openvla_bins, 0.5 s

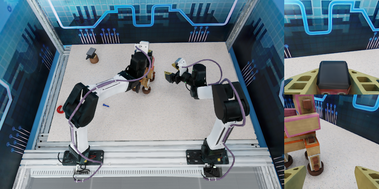R 153 -141 991, -71 -48 52, 68 -65 33, 64. L 15 -225 926, 20 -74 64, 98 14 -14, 32. Camera 933, -2 -49 -87

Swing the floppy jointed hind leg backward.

110 170 140 111 125 97 176 127 119 117 138 134 122 47
